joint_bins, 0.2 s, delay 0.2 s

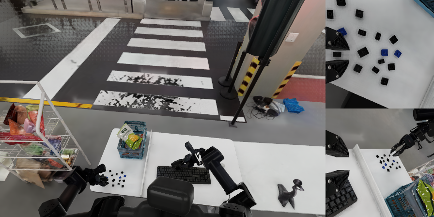R joints -33 -33 36 -97 -25 54 65, 405 -31 208, -15 82 -55, 87 -15 -47, 25. L joints 6 65 -16 -77 12 6 -55, 323 472 41, 15 -39 -91, -88 -47 6, 18. Camera -101 31 1332, 69 3 -72, 6 -100 2

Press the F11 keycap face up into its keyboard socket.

128 128 128 128 128 128 128 65 129 129 126 123 122 131 133 46
